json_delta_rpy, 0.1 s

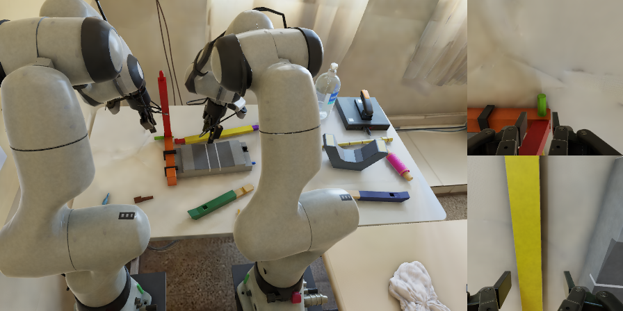R 593 -76 21, -8 23 -97, -98 -21 3, 65. L 595 125 78, 1 -25 -97, 100 7 0, 34. Camera -317 -1 922, 66 -13 -74, -12 -99 7

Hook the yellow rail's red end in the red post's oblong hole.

{"right": {"position": {"x": -0.2, "y": -0.1, "z": 0.3}}}
